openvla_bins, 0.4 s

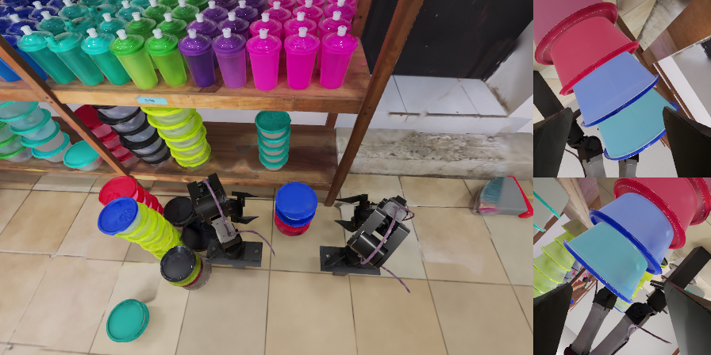R 295 134 967, -58 -13 81, 2 98 17, 86. L -52 132 1063, 73 -2 68, -1 -100 -2, 87. Camera 1171, -3 -54 -84

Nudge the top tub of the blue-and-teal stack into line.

128 128 128 127 127 128 255 128 128 128 128 128 128 254
